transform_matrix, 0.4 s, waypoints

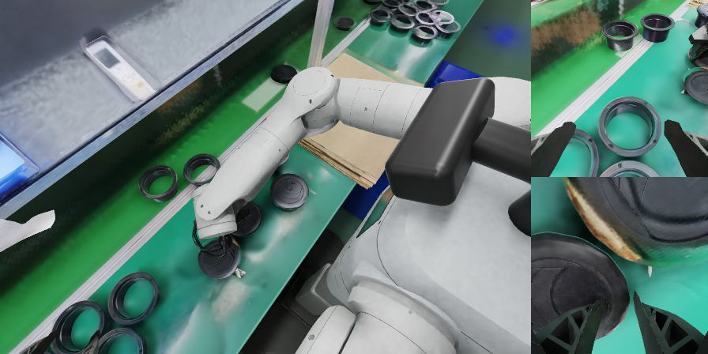R 354 79 31, 20 -16 -97, 62 78 0, 29. L 368 451 201, 47 -60 -64, -79 -61 0, 82. Camera 109 197 755, 30 -38 -87, -78 -62 0
right matrix: -0.757 0.622 0.202 0.354 0.601 0.783 -0.160 0.079 -0.257 0.000 -0.966 0.031; gripper: 0.029
left matrix: 0.394 -0.790 0.470 0.368 -0.510 -0.613 -0.603 0.451 0.765 -0.002 -0.644 0.201; gripper: 0.082

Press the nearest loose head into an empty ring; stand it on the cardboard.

right matrix: -0.756 0.620 0.212 0.359 0.596 0.785 -0.168 0.076 -0.271 -0.001 -0.963 0.019; gripper: 0.024
left matrix: 0.393 -0.790 0.471 0.368 -0.510 -0.614 -0.603 0.451 0.765 -0.003 -0.644 0.201
